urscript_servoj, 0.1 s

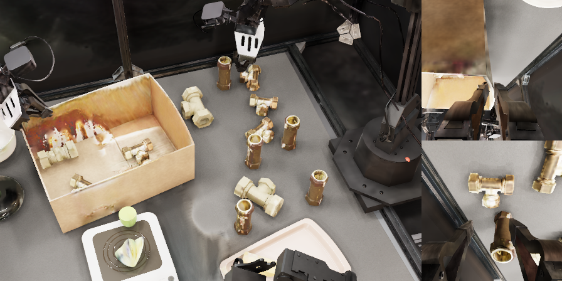R joints -59 6 25 1 45 -38, 345 -260 74, 17 14 -97, -92 38 -11, 44. L joints 61 -6 43 122 -36 -86, 271 194 123, 14 -67 -73, 98 19 1, 6. Camera -609 108 1022, 61 -19 -77, -29 -96 0
servoj([-1.0275, 0.1128, 0.4292, 0.0150, 0.7864, -0.6590]) # right
rq_move(38) # right
servoj([1.0604, -0.1112, 0.7421, 2.1342, -0.6321, -1.4962]) # left
rq_move(228) # left

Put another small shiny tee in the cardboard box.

servoj([-1.0385, 0.1401, 0.4554, 0.0201, 0.7421, -0.6629]) # right
rq_move(35) # right
servoj([1.0638, -0.0997, 0.7435, 2.1557, -0.6340, -1.4953]) # left
rq_move(255) # left
